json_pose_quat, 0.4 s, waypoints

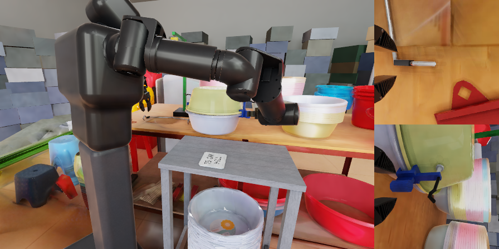R 639 -281 146, 62 75 -23, 77 -64 -1, 36. L 487 497 72, 23 13 -96, -48 88 0, 36. Camera -275 -706 360, 68 68 -28, 71 -71 0
{"right": {"position": [0.639, -0.281, 0.146], "rotation": [0.265, -0.712, -0.332, -0.559], "gripper": 0.036}, "left": {"position": [0.487, 0.497, 0.072], "rotation": [0.129, -0.246, 0.960, 0.034], "gripper": 0.036}}

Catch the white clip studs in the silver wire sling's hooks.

{"right": {"rotation": [0.258, -0.714, -0.333, -0.559]}, "left": {"position": [0.492, 0.500, 0.049], "rotation": [0.132, -0.243, 0.960, 0.033], "gripper": 0.029}}
